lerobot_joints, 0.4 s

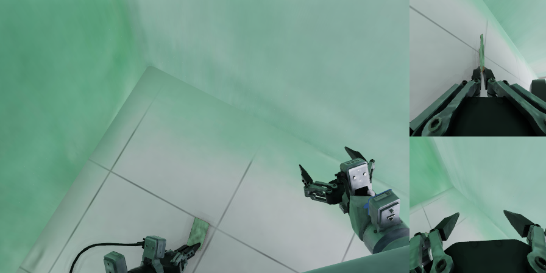R joints -114 72 29 122 13 -14 3, 302 -222 236, 81 11 -58, 14 -99 1, 101. L joints 60 -45 45 -74 -71 -10 21, 204 67 22, 32 -76 -57, -41 -65 64, 7. Camera 116 67 1201, 28 -7 -96, -23 -97 0
{"right_j1.pos": -114.0, "right_j2.pos": 71.9, "right_j3.pos": 28.5, "right_j4.pos": 122.3, "right_j5.pos": 12.8, "right_j6.pos": -13.7, "right_j7.pos": 2.8, "right_grip.pos": 100, "left_j1.pos": 59.7, "left_j2.pos": -44.5, "left_j3.pos": 44.8, "left_j4.pos": -74.2, "left_j5.pos": -70.6, "left_j6.pos": -10.3, "left_j7.pos": 21.3, "left_grip.pos": 7}

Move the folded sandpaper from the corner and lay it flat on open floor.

{"right_j1.pos": -114.0, "right_j2.pos": 71.9, "right_j3.pos": 28.5, "right_j4.pos": 122.3, "right_j5.pos": 12.8, "right_j6.pos": -13.7, "right_j7.pos": 2.8, "right_grip.pos": 100, "left_j1.pos": 59.9, "left_j2.pos": -44.9, "left_j3.pos": 45.0, "left_j4.pos": -73.5, "left_j5.pos": -70.5, "left_j6.pos": -10.5, "left_j7.pos": 21.5, "left_grip.pos": 1}
